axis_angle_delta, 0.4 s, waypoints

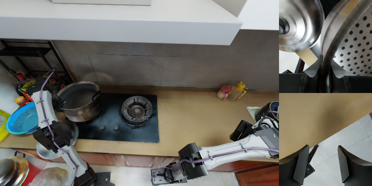R 101 -536 300, 56 -39 -73, -61 -79 -5, 58. L 370 432 210, 22 22 -95, 81 -58 5, 10. Camera -75 -40 873, 65 -4 -76, -6 -100 1

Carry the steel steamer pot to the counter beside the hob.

right position: 0.0 0.0 0.0; rotation: 0.80 -0.60 0.06 0.1; gripper: 5.7
left position: 1.2 -1.0 3.5; rotation: -0.12 -0.99 0.07 8.3; gripper: 0.0
